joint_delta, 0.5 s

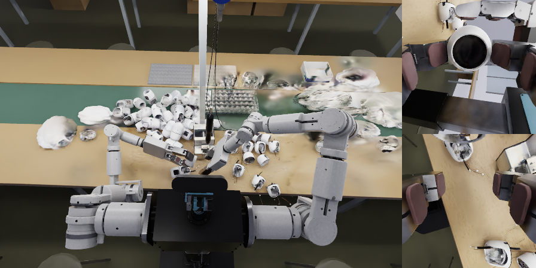R joints 29 80 131 97 -50 28 -17, 378 -32 152, 11 34 -93, 95 -32 -1, 91. L joints -111 -96 86 -94 -80 113 -21, 384 40 186, -26 -94 -20, -10 -18 98, 47. Camera -190 8 1415, 52 -1 -85, 2 -100 2

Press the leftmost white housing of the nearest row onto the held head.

R607535374536623490778501 L499502504506497496850484
